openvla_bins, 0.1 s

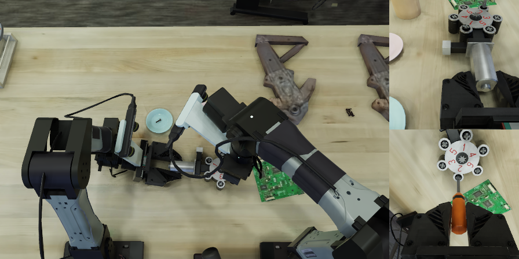R 108 94 789, 1 38 92, 43 -83 34, 20. L -46 105 907, 95 19 24, -9 92 -38, 29. Camera 893, -1 -38 -93

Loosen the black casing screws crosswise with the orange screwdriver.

128 128 128 128 113 90 0 128 128 128 128 128 128 0
